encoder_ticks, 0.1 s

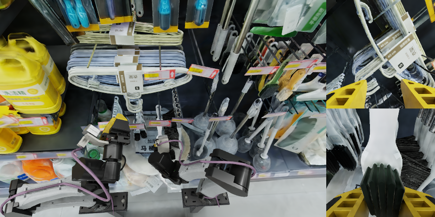R joints 62 78 16 24 49 28, 239 -42 363, 91 11 -41, 14 -99 4, 29. L joints -80 38 37 41 -73 -16, 181 107 705, 98 -6 19, -19 -57 80, 43. Camera -161 -26 1245, 57 -3 -82, -6 -100 0
2754,2933,2232,2318,2604,2369,29,1135,2478,2469,2514,1221,1870,43

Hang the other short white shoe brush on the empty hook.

2747,2944,2237,2323,2607,2374,0,1135,2478,2469,2514,1221,1870,43
